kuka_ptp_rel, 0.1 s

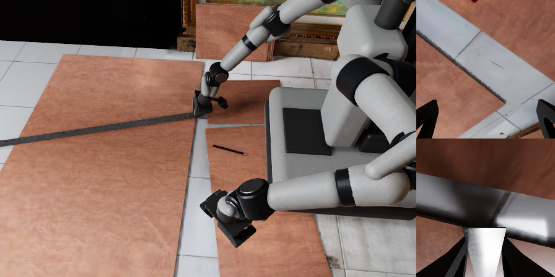R joints -39 20 -71 -42 -113 -22 -8, 490 -208 26, 39 1 -92, -27 96 -10, 30. L joints -18 104 -25 -114 -23 -37 -52, 344 412 294, 5 1 -100, -70 72 -3, 89. Camera 362 754 1110, 5 -61 -79, -100 -8 0

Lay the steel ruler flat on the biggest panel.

R: PTP_REL {A1 0.19, A2 -1.02, A3 0.83, A4 1.45, A5 -0.99, A6 -0.08, A7 0.58}
R: GRIP(18.2)
L: GRIP(89.0)
